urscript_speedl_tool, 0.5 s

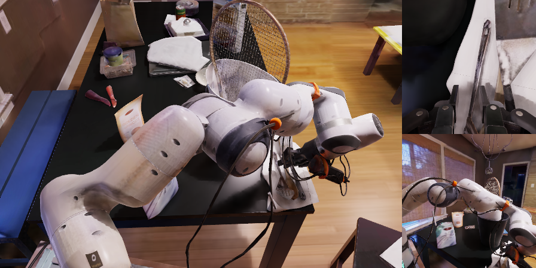R 296 843 687, -55 80 24, 83 54 10, 26. Camera 903, 0 71 70, 100 0 0

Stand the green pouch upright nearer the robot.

speedl(in_tool([-0.003, -0.077, -0.100, -0.05, 0.03, 0.04]), a=5)
rq_move(169)
